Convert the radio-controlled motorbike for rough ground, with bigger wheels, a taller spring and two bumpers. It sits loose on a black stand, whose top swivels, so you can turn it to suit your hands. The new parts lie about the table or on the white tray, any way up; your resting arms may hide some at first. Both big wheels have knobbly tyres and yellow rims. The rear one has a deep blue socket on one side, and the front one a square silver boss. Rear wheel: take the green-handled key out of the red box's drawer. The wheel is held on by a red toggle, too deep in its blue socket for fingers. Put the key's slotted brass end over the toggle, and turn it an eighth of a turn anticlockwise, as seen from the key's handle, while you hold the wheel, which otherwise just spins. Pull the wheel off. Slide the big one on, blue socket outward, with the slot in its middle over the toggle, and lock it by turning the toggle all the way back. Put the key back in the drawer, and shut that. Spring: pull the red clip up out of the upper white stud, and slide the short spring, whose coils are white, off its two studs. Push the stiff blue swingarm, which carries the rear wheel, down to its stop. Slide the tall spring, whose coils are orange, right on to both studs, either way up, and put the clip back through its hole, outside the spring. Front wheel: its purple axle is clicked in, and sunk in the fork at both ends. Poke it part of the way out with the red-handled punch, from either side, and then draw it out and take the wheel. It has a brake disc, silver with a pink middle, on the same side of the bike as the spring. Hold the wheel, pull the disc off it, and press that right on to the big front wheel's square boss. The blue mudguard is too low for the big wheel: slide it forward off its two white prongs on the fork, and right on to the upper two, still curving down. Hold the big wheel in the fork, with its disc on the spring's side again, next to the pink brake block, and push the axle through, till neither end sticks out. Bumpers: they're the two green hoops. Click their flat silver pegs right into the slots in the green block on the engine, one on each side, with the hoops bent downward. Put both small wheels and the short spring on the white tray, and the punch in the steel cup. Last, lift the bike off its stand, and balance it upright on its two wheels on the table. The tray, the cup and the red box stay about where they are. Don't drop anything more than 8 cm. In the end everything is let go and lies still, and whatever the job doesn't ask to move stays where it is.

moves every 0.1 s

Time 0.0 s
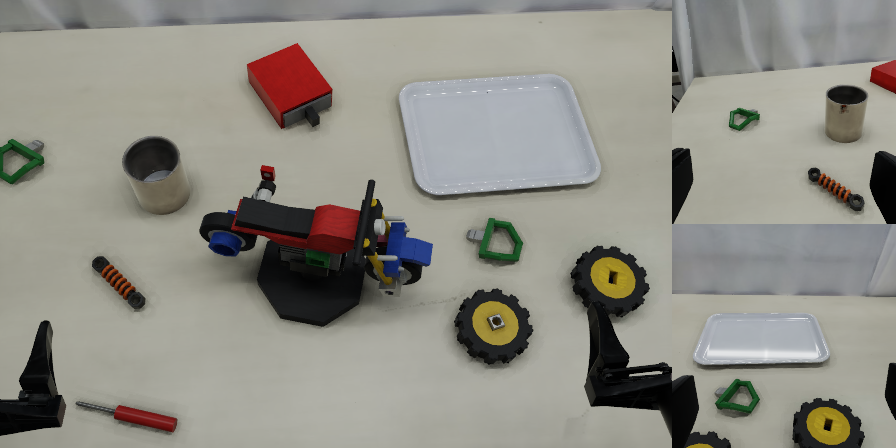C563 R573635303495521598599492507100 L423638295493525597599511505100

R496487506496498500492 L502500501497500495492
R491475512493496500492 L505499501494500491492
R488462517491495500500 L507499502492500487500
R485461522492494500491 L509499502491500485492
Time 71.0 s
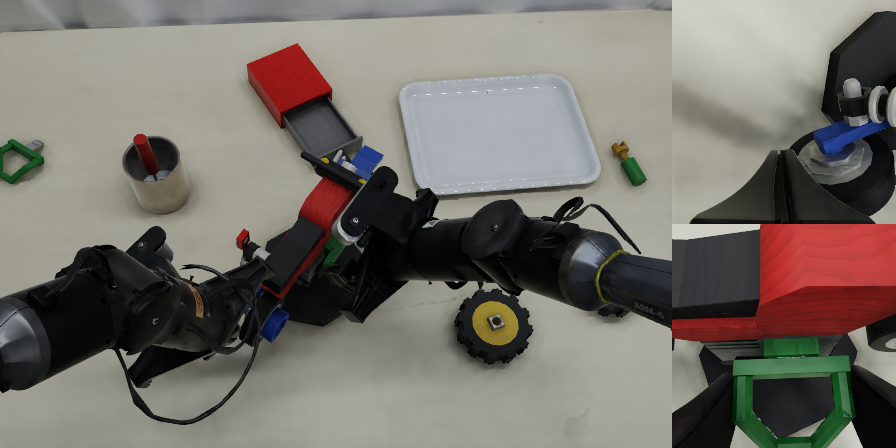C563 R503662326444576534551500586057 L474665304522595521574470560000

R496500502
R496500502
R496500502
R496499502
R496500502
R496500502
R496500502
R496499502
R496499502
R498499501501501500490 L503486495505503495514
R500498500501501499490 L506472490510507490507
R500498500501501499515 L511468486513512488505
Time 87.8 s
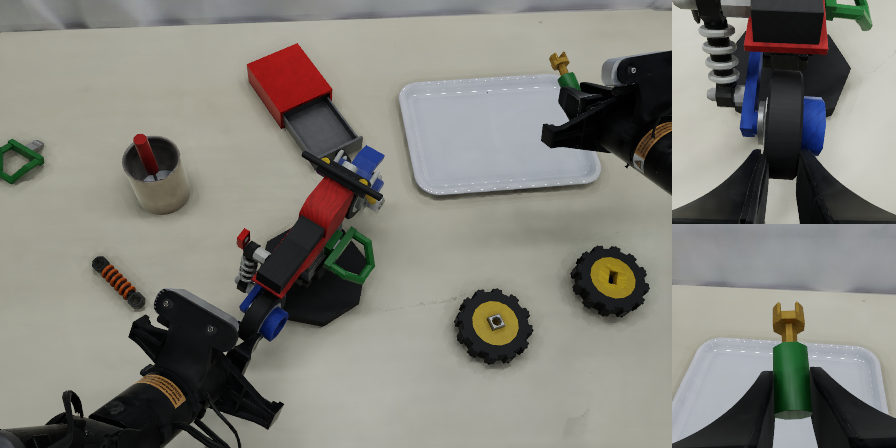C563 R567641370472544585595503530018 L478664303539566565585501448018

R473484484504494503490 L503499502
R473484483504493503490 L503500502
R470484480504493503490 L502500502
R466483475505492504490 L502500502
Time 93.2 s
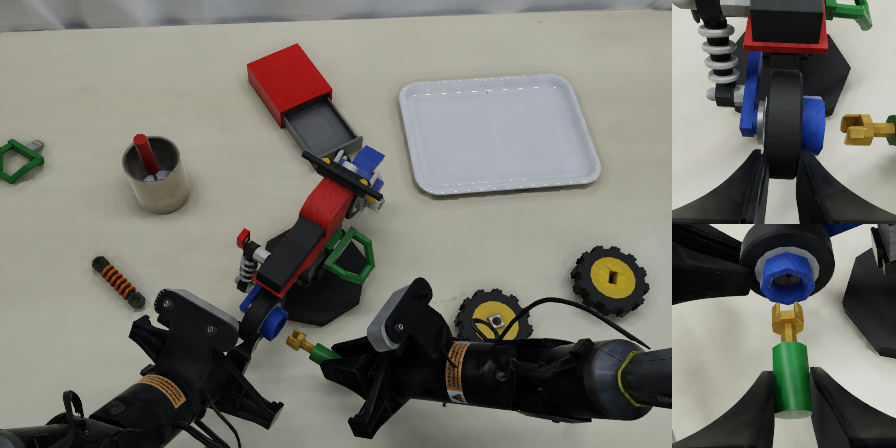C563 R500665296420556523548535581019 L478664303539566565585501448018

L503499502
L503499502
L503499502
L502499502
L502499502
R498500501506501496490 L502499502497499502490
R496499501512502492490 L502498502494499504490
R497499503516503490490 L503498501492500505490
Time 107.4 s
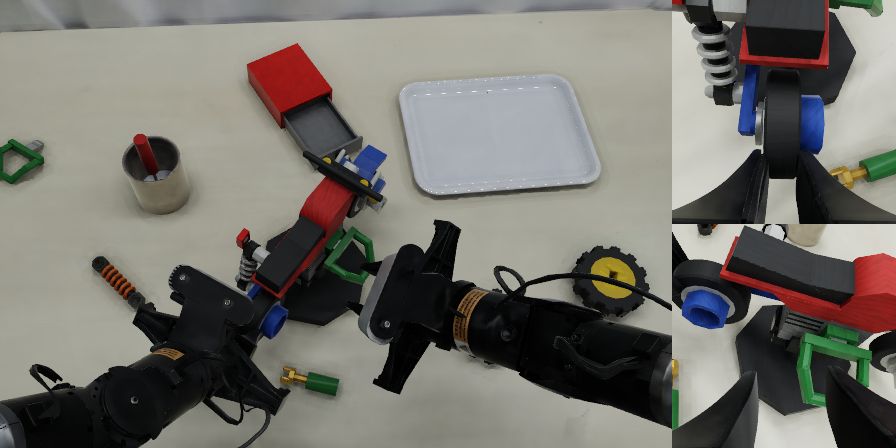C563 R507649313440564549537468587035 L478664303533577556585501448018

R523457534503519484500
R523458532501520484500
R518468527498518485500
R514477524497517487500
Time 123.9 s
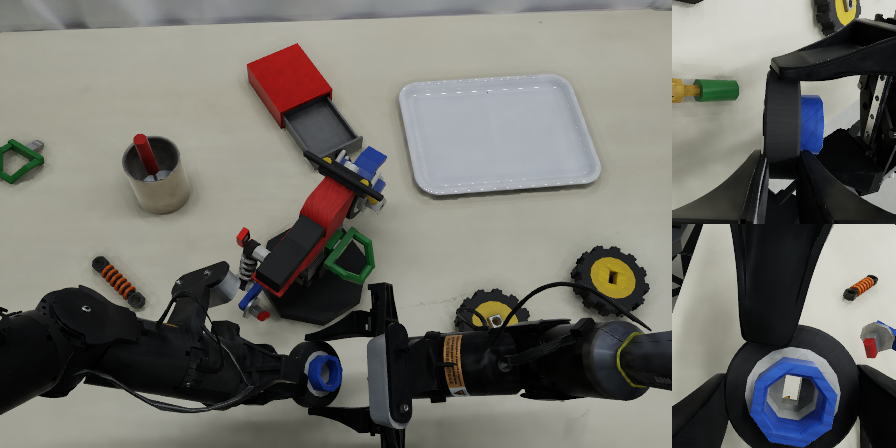C563 R495659291412547506493475596065 L492656288571570503570430486018

R499499501501500500460
hold
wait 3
L500499501500499500521
L500499501500499500521
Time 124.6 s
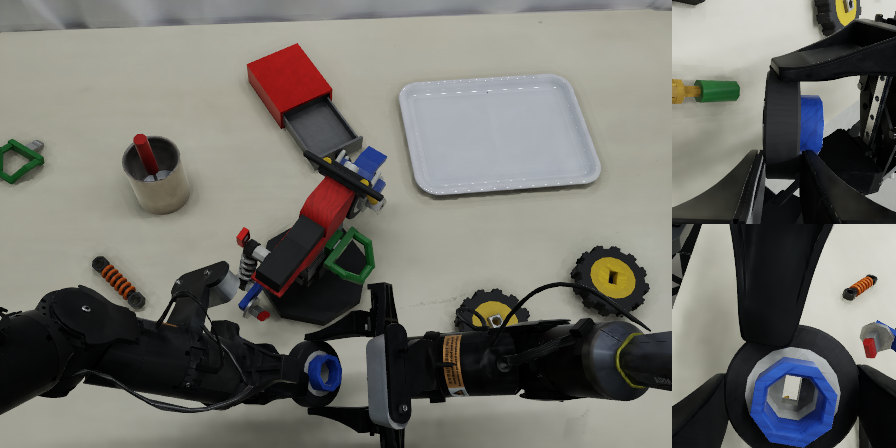C563 R495659291412547506493474596065 L492656288571570503570430486029

L500500501500500500516
hold
hold
hold
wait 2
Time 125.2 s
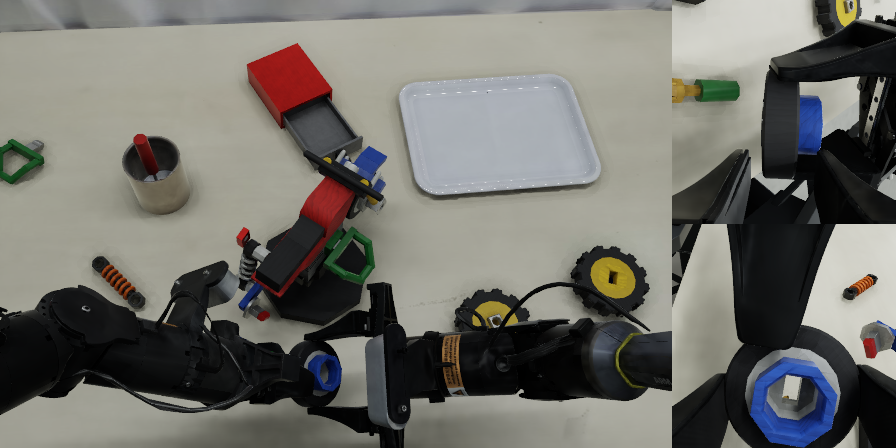C563 R495659291412547506493474596065 L492656288571570504570429486038

hold
L491491500
L482483500
L476476498
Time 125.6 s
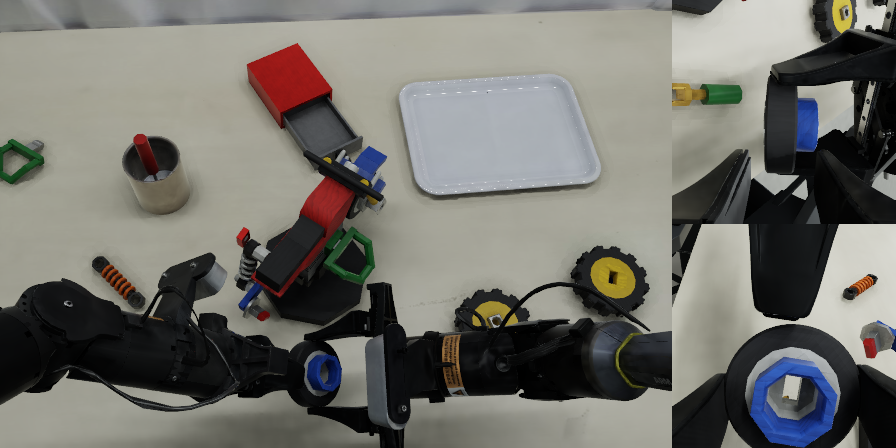C563 R495659291412547506493474596065 L488652289572569505569429486038

L473475495
R505486505504502503490 L482483495
R510473510508505505490 L491493494
R514465514510507507490 L497498496
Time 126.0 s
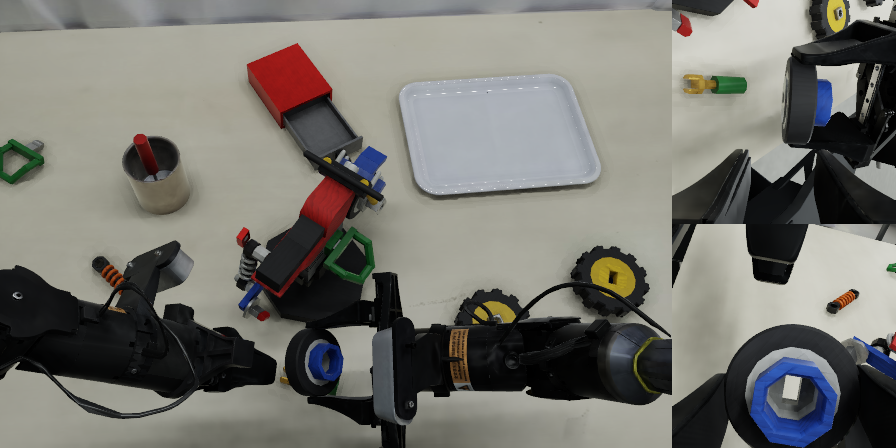C563 R495653293410542511496468595065 L483647288572569504569429486038

R518468517510509505490 L499499497
R521471521510511504490 L499499497
R520476520509511502490 L499500497
R521480524509512500490 L499500497
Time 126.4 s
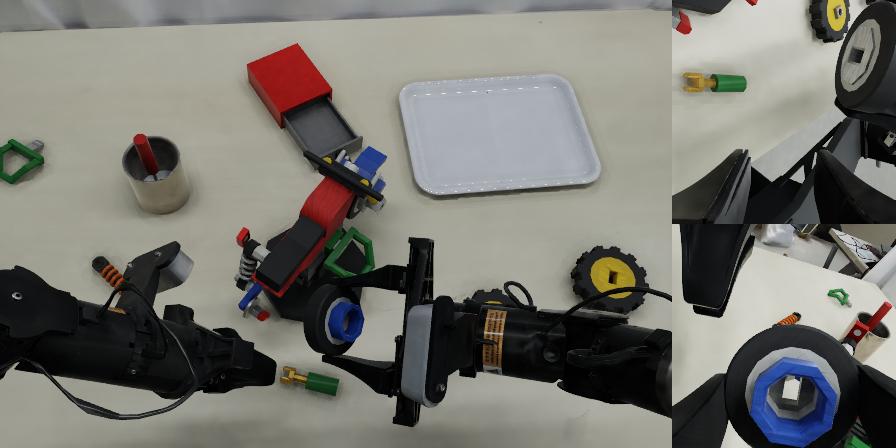C563 R500641300409533525508456589065 L483647288572569504569429486038

R522482528509514499490 L499500497
R521485528508514499490 L499500498
R522484532507515498490 L499500497
R522483535507515498490 L500500498
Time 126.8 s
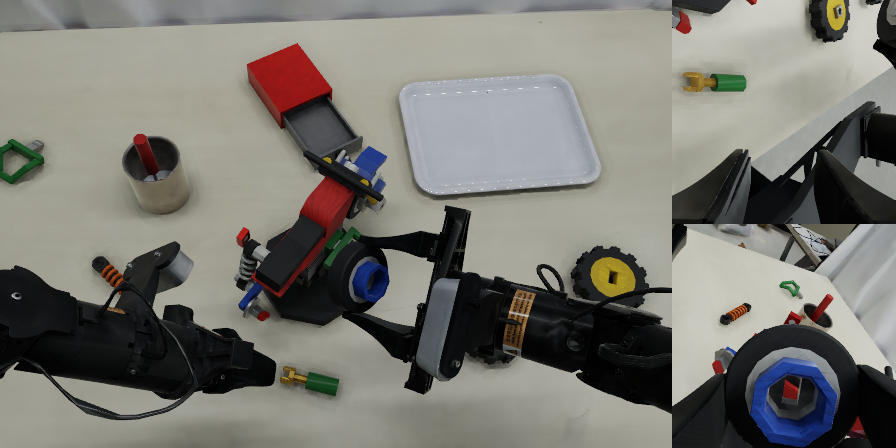C563 R505635309414530540520447583065 L483647288572569504569429486038

R522483536507515497490
R523485537506516497490 L500500498
R524487538505516496490
R525488538504516496490
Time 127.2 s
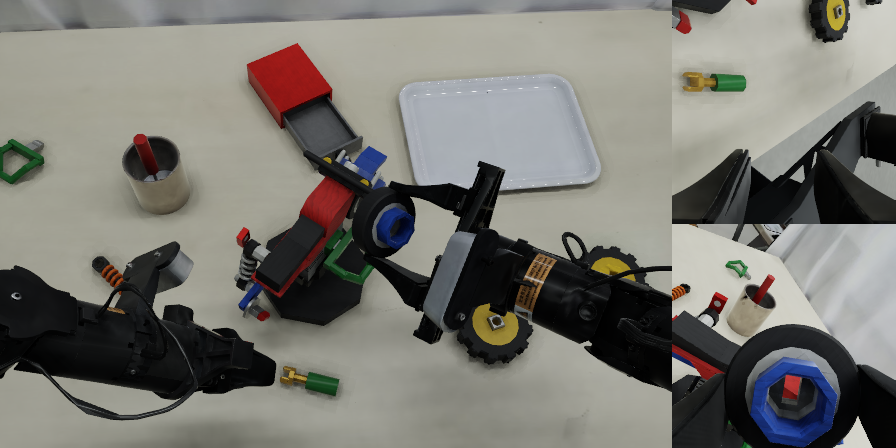C563 R511630321422529556531441574065 L483647288572569504569429486038

R526489539503516495490
R527491539502517495490
R527493539501517495490
R528498539499517494490
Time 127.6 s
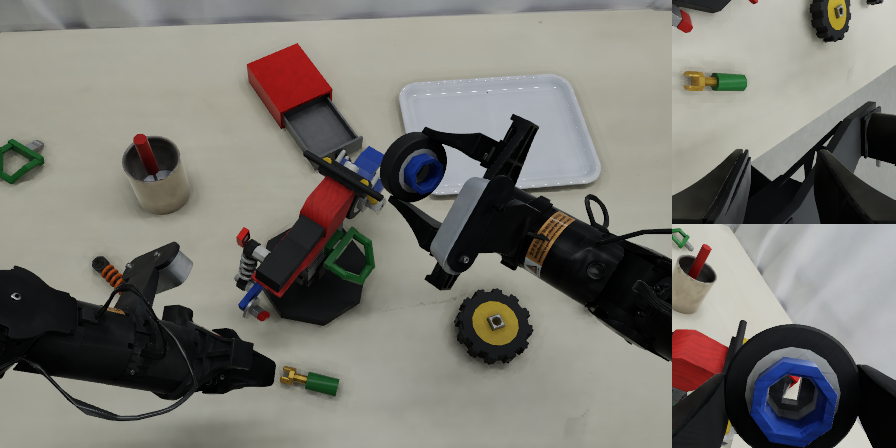C563 R518625334434529569540436565065 L483647288572570504569429486038

R530501539497517493490
R529504537496516493490
R530507537494516493490
R531509537493516493490
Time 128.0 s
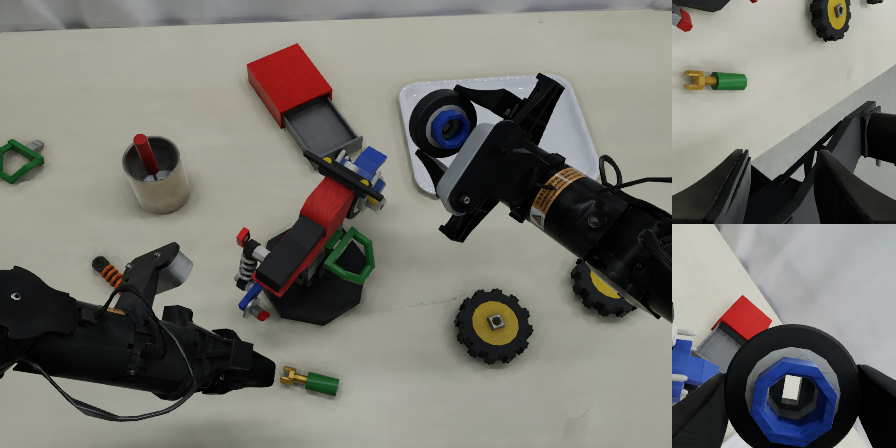C563 R526625346449535578546434559065 L483647288572570504569429486038

R529510534493515494490
R529514533491515494490
R530517533489515494490
R527517528489514494490
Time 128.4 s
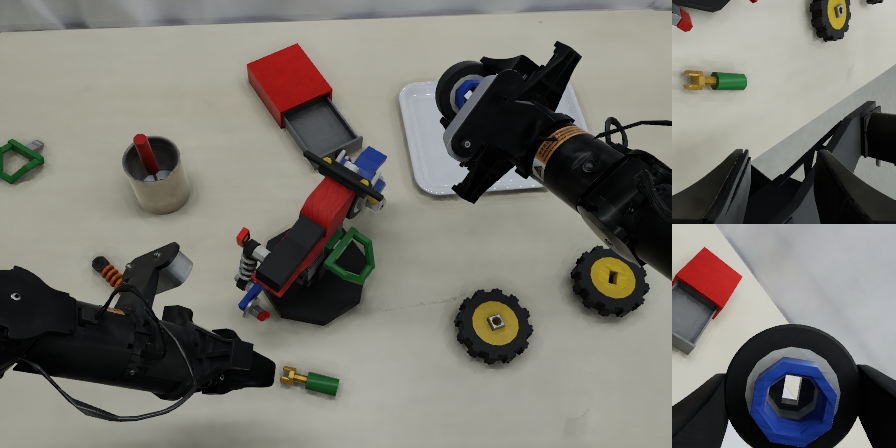C563 R534628358464544582550435557065 L483647288572570504569429486038

R526522526487513495490
R526526527485513495490
R522523521487511496490
R522528520484509496490
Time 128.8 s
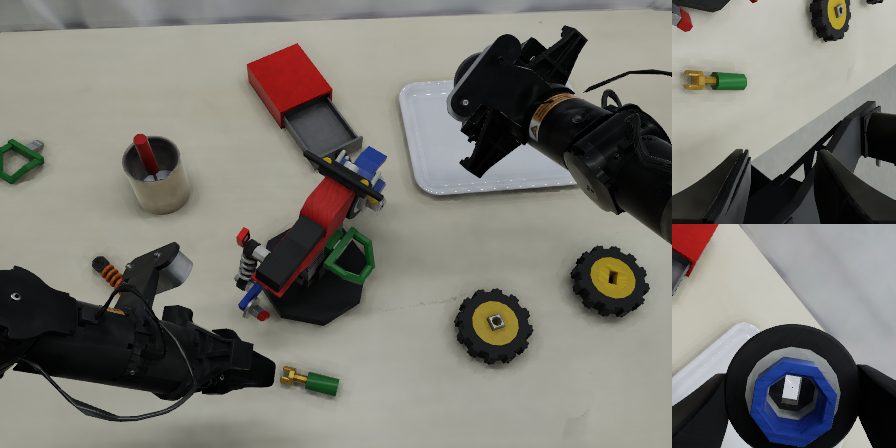C563 R541634366477556580554440558065 L483647288572570504569429486038

R521533519481509497490
R515528514485506498490
R513533511483506499490
R512537512480505498490
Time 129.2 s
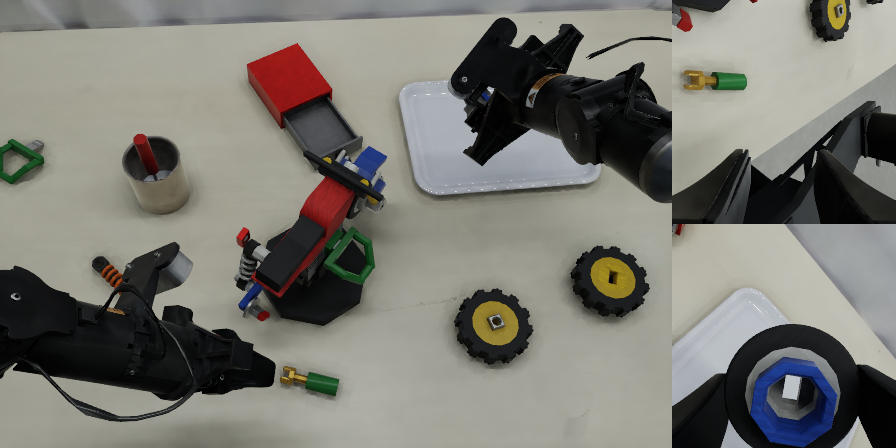C563 R545643372484569570557448564065 L483647288572570504569429486038

R509530509484504499490
R506534505482503500490
R504539505480502501490
R503531503484501501490
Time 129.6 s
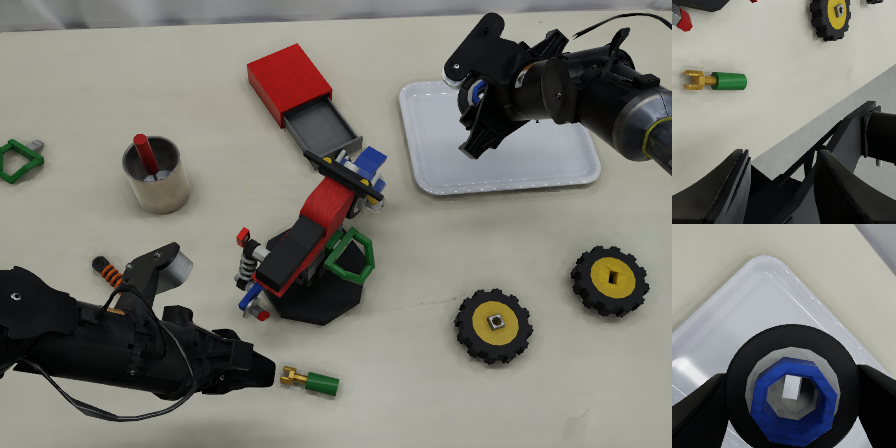C563 R546653375486581557559461570065 L483647288572570504569429486038

R501534500482500503490
R498538499480499504490
R494543498477497506490
R492544495477496507490
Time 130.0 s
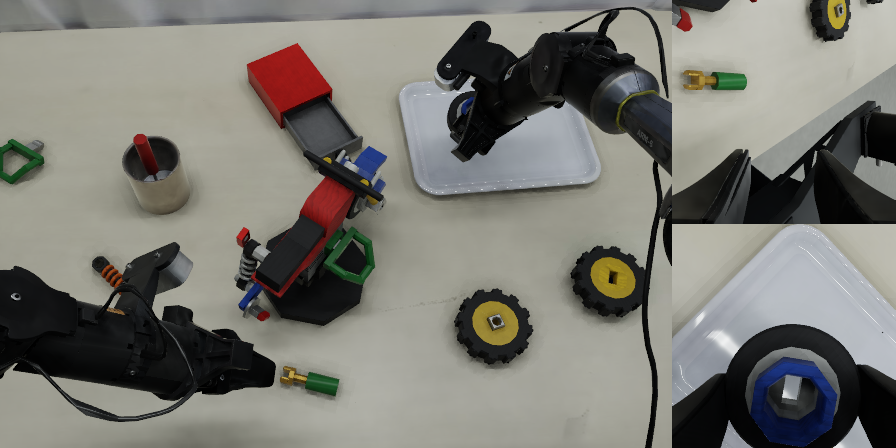C563 R544665377482590539559478578065 L483647288572570504569429486038

R494532493482497505490
R495526492486497505490
R495522493489497504490
R496521494491497504490
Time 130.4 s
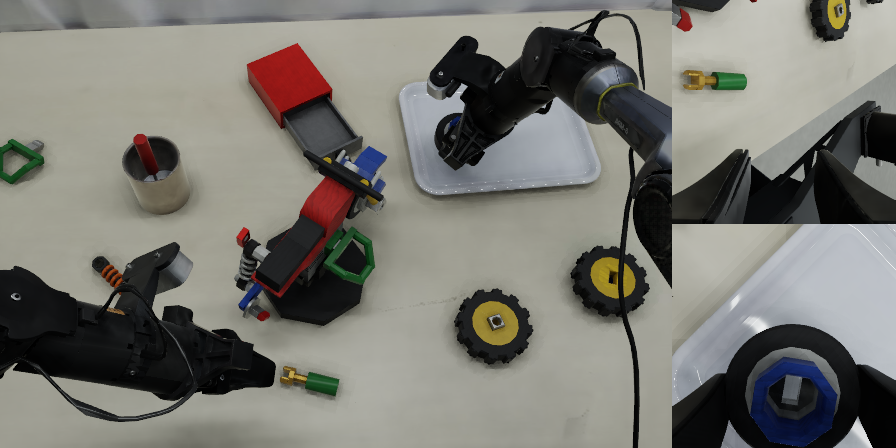C563 R542673375476594526557492582065 L483647288572570504569429486038

R497518494492498503490
R499515495494499502490
R501513496496499501490
R502512496497499501490
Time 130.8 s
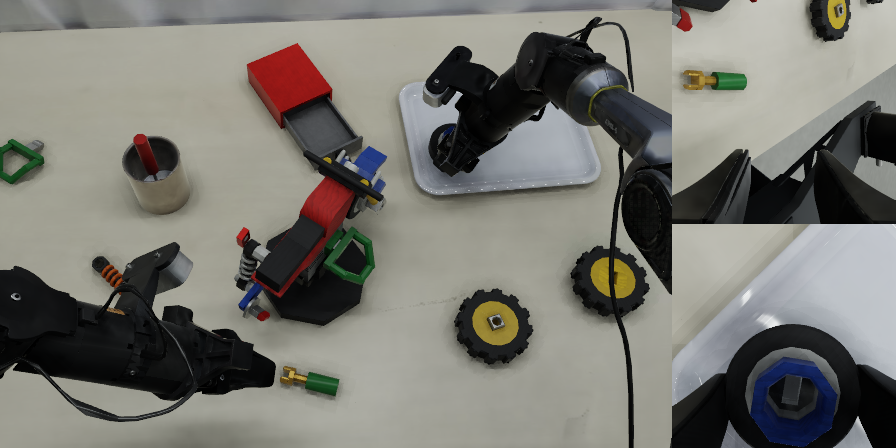C563 R541678375474594521556497583065 L483647288572570504569429486038

R502512496497500500490
R502512497
R502513498
R502511498
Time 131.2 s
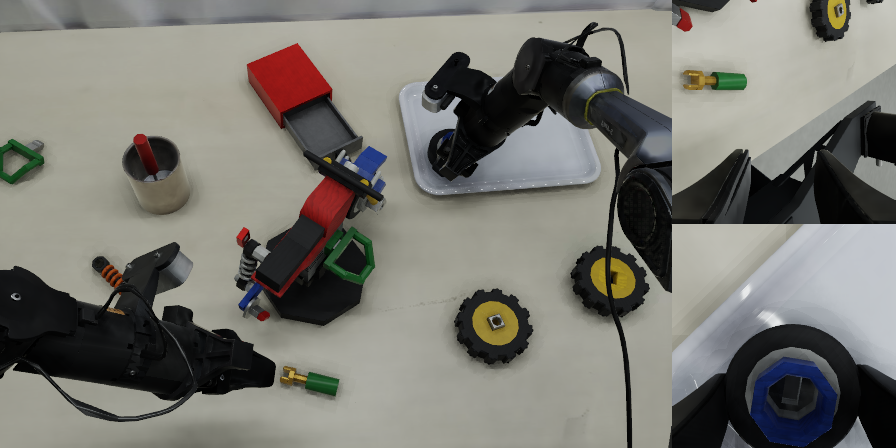C563 R541680375474595520556497583065 L483647288572570504569429486038

R502508497
R501505497
R501505496
R501505496
R501505496
R501505496
R501505496
R501505496
R501504496
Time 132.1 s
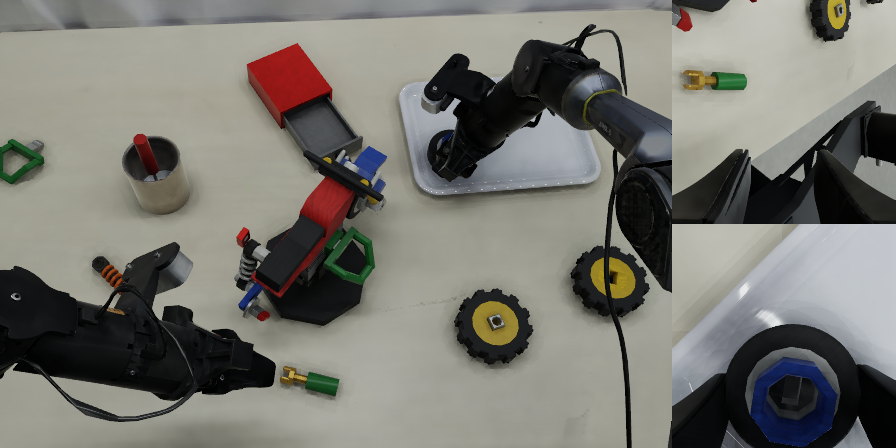C563 R541681375474595520556497583065 L483647288572570504569429486038

R501504496
R501503497
R501502498
R501502498
R501502498
R501502498
R501502498
R501502498
R501502498
R501502498
R501502498
R501502498
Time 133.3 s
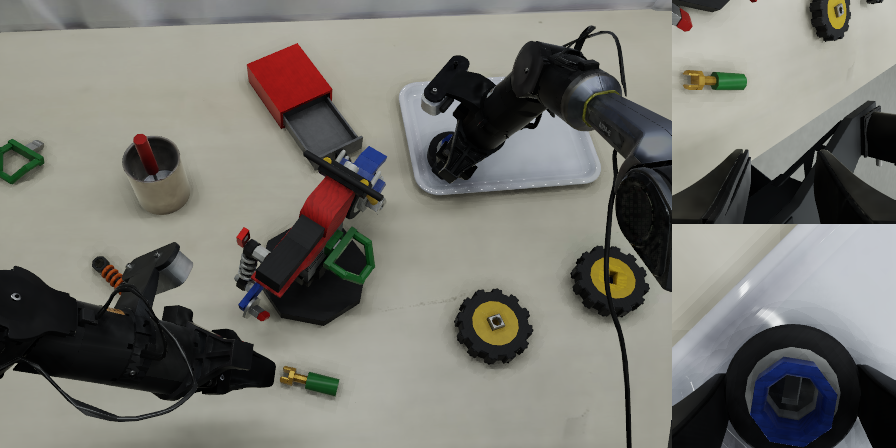C563 R541681374474595520556498583065 L483647288572570504569429486038

R501502498499500501520
R501501498499500501520
R501501499499499500517
hold
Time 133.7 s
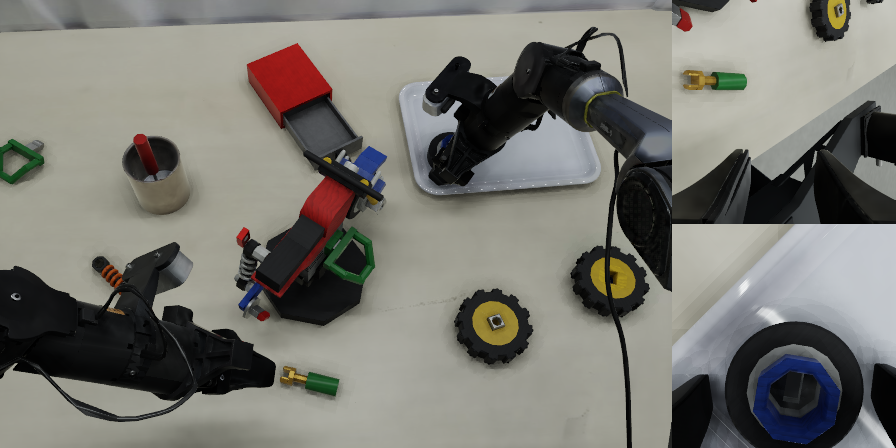C563 R541682374474595519556499583085 L483647288572570504569429486038

hold
hold
hold
R502484498
R504469497
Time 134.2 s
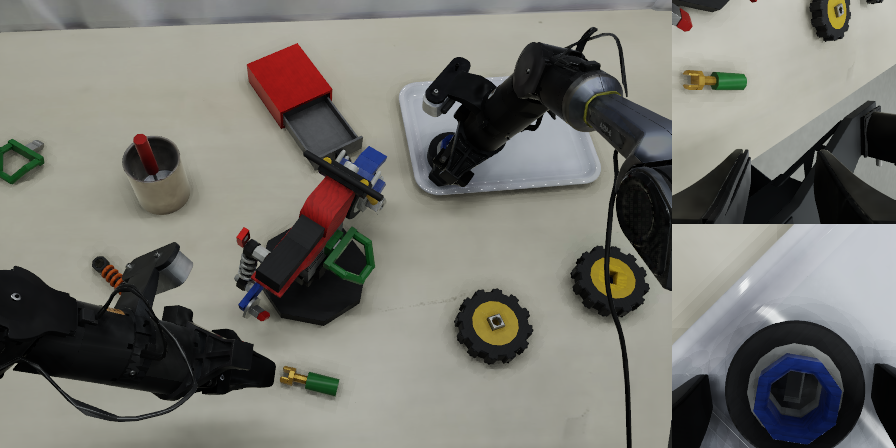C563 R541681374474595518556499583085 L483647288572570504569429486038

R510460494500504500500
R515455493500509500500
R522461490499516500500
R528469485497521500500
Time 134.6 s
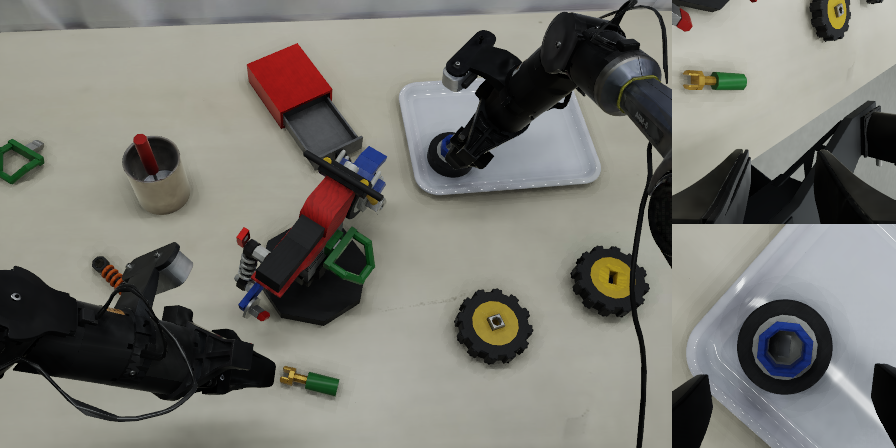C563 R546668372475595521563500577085 L483647288572570504569429486038

R530478479495524501505
R531482477495525501505
R529485476495525501505
R528486476495524500500
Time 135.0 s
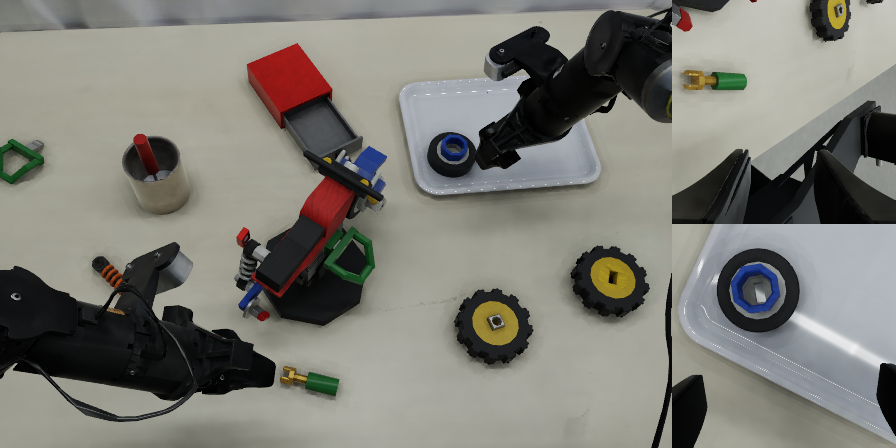C563 R556662366480596522582504558091 L483647288572570504569429486038

R528488475495524500500
R528490474494524500500
R527493473494525500505
R526495473494525500505
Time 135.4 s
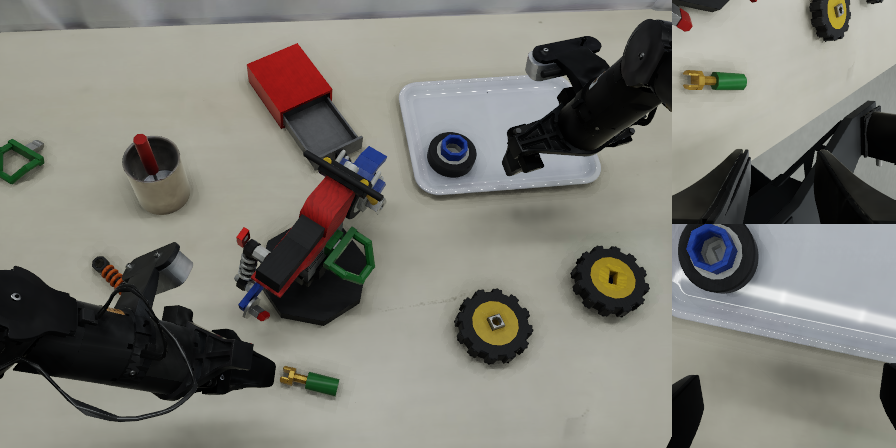C563 R564659358486597520594507534095 L483647288572570504569429486038

R524497472494524500505
R524498471494524500500
R523499470494524500500
R523501470494524500500
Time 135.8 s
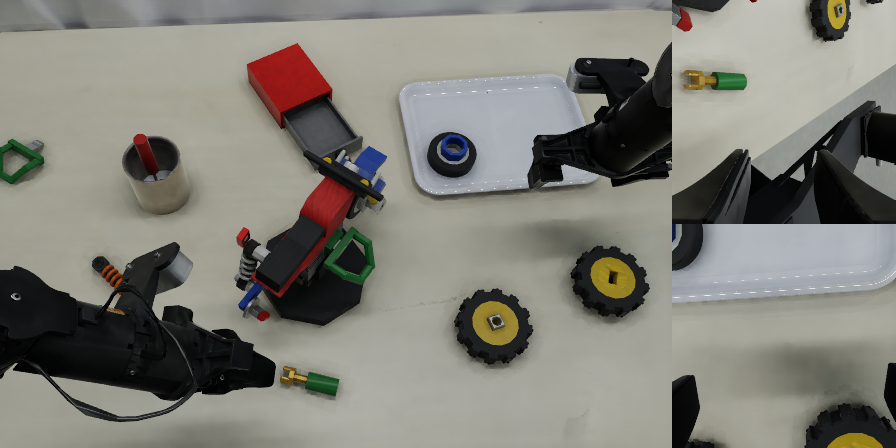C563 R572658350491598517599508508099 L483647288572570504569429486038

R522503470493524500500
R521504469493524500500
R520505468493524499500
R519506468493524499500
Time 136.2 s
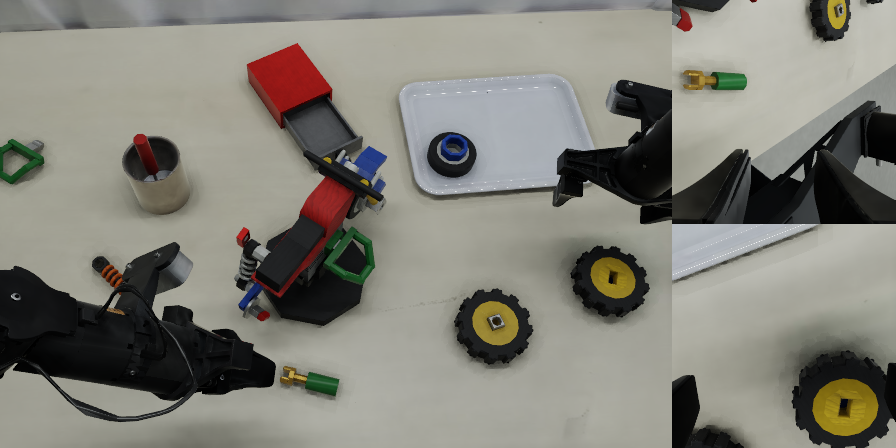C563 R579660342495599512598507481099 L483647288572570504569429486038

R518507468493524498500
R517508468493524498500
R512505477495517499500
R510508480495514499500
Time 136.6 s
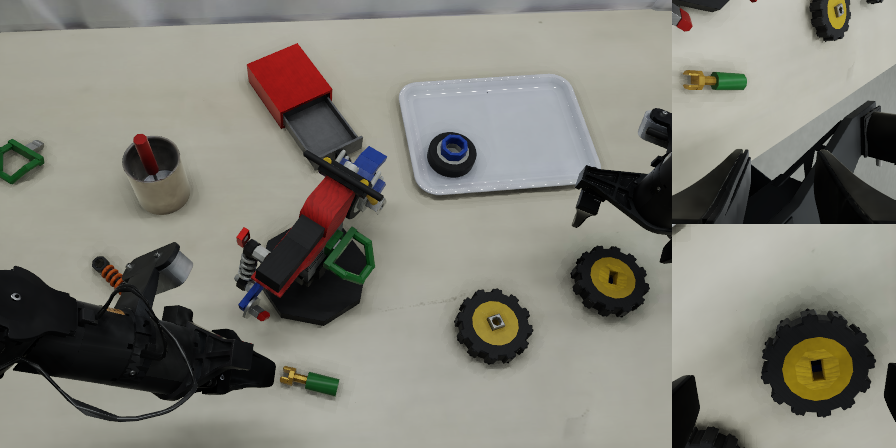C563 R584662334499600506591504459099 L483647288572570504569429486038

R508509482496512499500
R508510483496511498500
R506510488498508498500
R504510494499504499500
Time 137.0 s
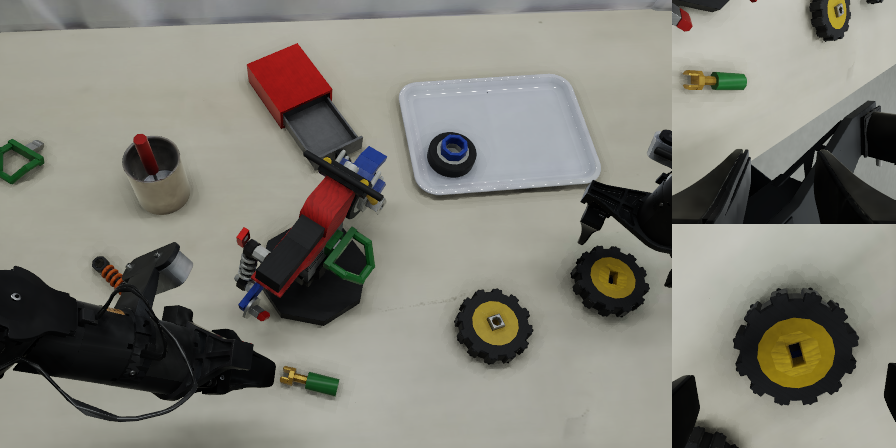C563 R586665329500600501587501450099 L483647288572570504569429486038

R503510498
R503510499
R502512499
R501513498
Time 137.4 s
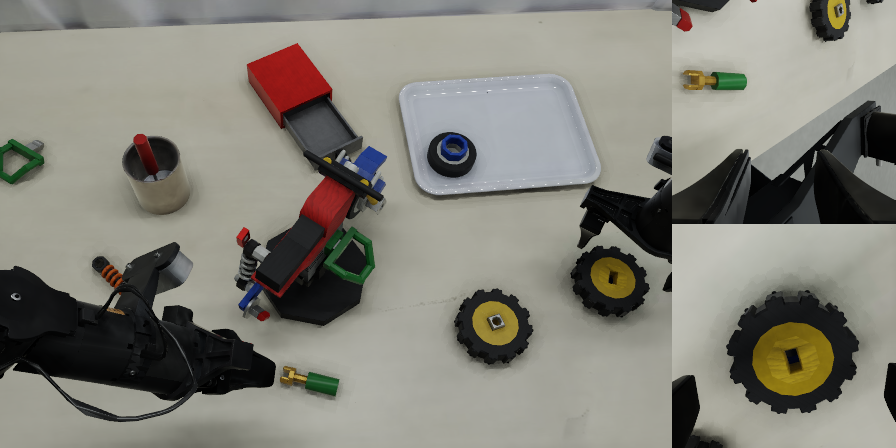C563 R586668329500600501586501450099 L483647288572570504569429486038

R501512499500502499500
R501508499
R501505499
R501504499
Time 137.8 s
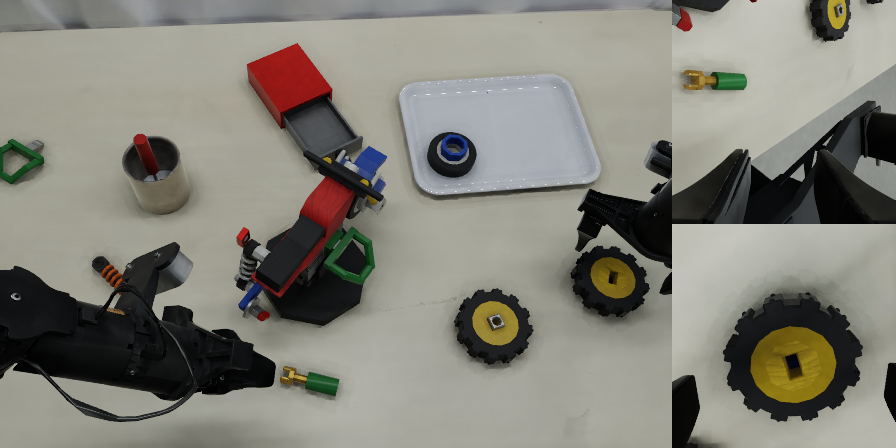C563 R586669329500600502586501449099 L483647288572570504569429486038

R501504499
R501504499
R501504498
R501503498
R501503499
R501502499
R500502499
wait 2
R501502499
hold
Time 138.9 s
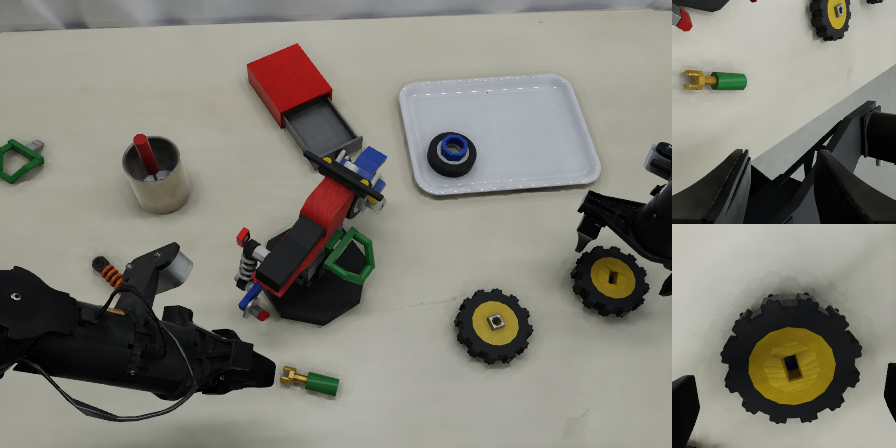C563 R587670328500600502586501449099 L483647288572570504569429486038

hold
hold
R500508499
R500515499
R499520499
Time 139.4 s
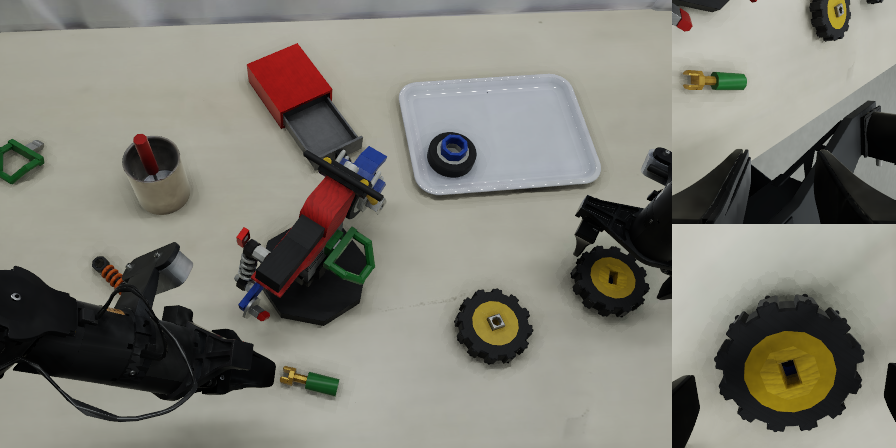C563 R587673328501600501586500448099 L483647288572570504569429486038

R499519499
R499515500
R499512500
R499510500
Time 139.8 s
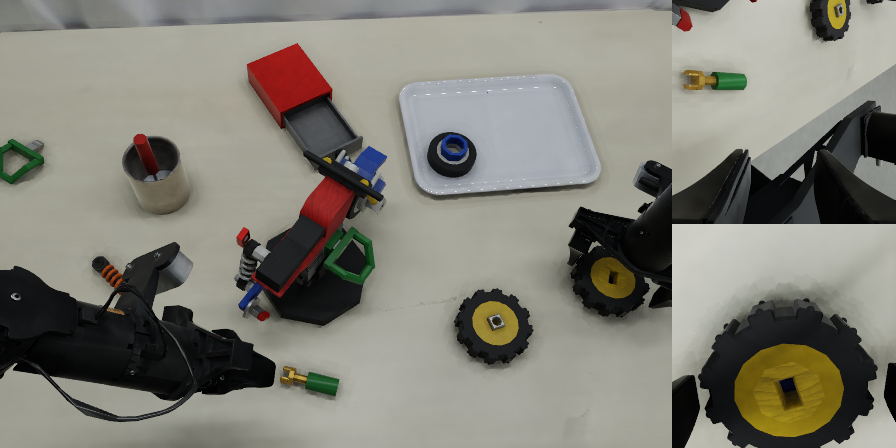C563 R587678328501600501586500448099 L483647288572570504569429486038

R499509500
R499509500
R499509500
R499509500
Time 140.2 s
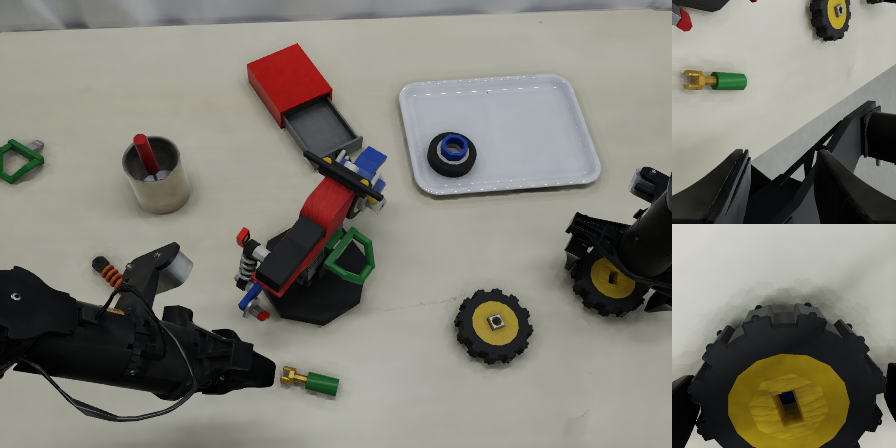C563 R587681327501600501585500448099 L483647288572570504569429486038

R499506501500500500460
R499503501500500500460
R499501500500500500460
R499501500500500500460
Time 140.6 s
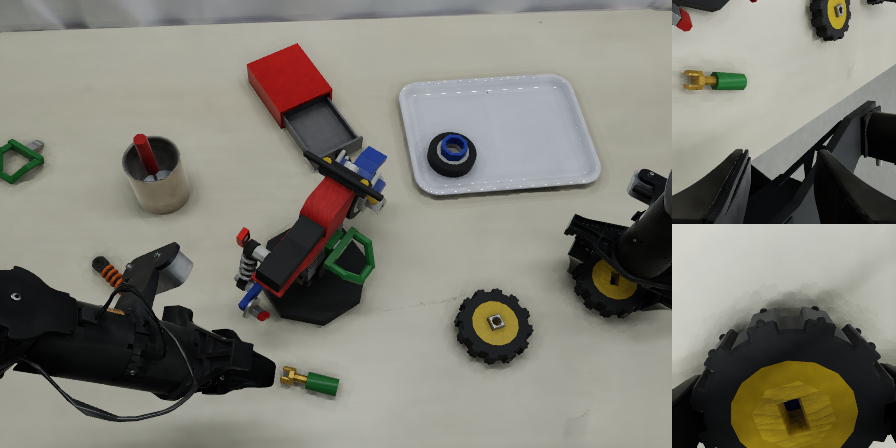C563 R587682327501600501585500448087 L483647288572570504569429486038

R499501500500500500460
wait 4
R499487500 L496503498507503503500
R499473500 L493507497514506506500
R494466500501495501490 L491511497520508508500
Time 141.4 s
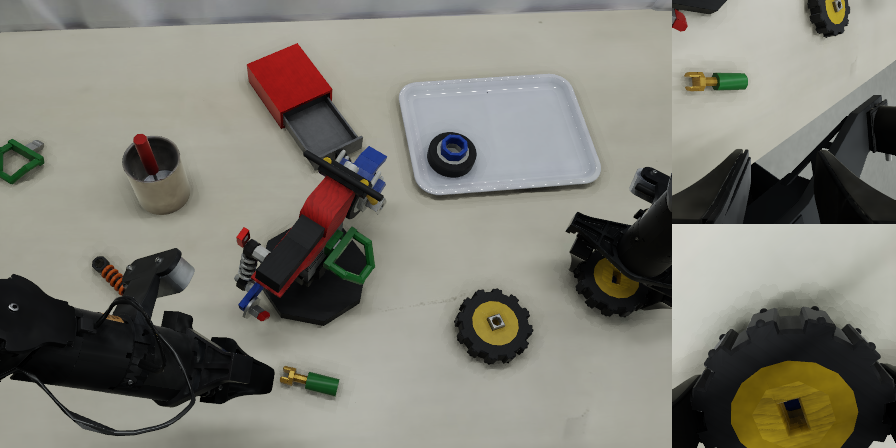C563 R587679327501600502585500447087 L482647286570571506570433477038

R489463502502490501490 L489513498522509509500
R481469504504483502490 L489513501522510509500
R475475504505478502490 L489512502522510509500
R473479504506476503490 L489511503522510509500
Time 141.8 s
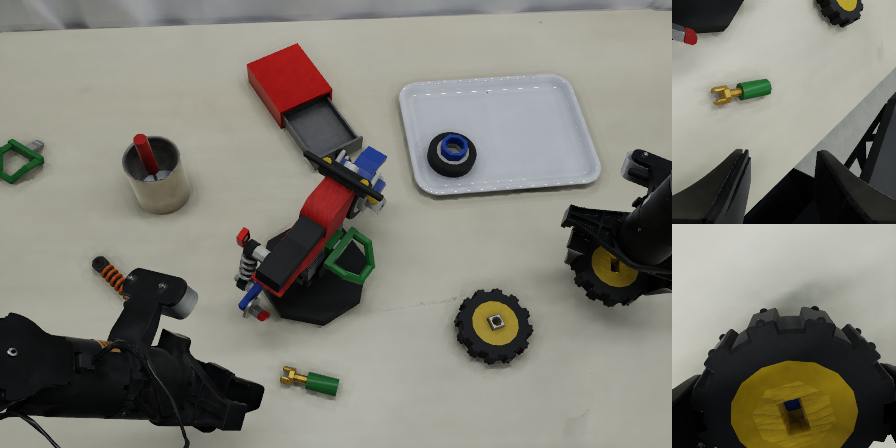C563 R582671328499600505593503463087 L479650285564575515572448454038

R472481502506476503490 L489510504522510509500
R471483499505476503490 L490509505522511509500
R471485497505475503490 L490508506522511509500
R471486496505475502490 L491507507522511509500
